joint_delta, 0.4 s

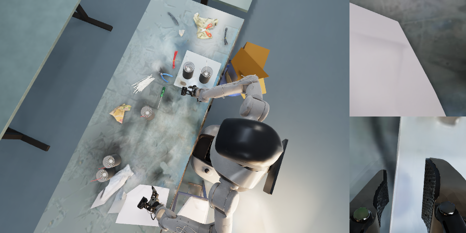R joints -83 -36 57 -102 -62 28 51, 387 -379 17, 52 -25 -82, 16 -91 37, 27. L joints 119 -43 -116 -98 39 -21 -26, 374 504 149, 75 -13 -65, -17 -98 0, 120. Camera 319 90 1424, 7 -14 -99, -92 -39 -1

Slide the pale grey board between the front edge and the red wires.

R496513510507510497492499 L500500500500500500500501
